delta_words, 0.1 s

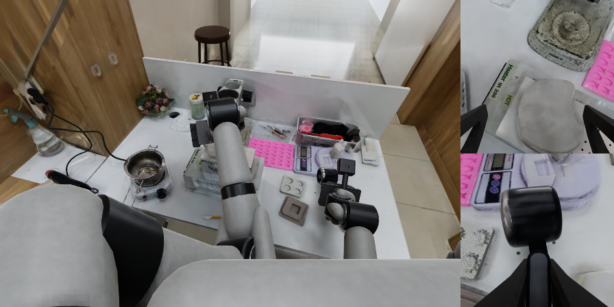R 315 603 414, 17 65 74, 97 0 -23, 19. L -54 474 525, -14 79 60, 98 1 21, 89. Base. Camera 679, -1 72 69, 100 1 0

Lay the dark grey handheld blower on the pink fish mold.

R left 1 up 2 away 1 tipaway 0 close 19 L open 1
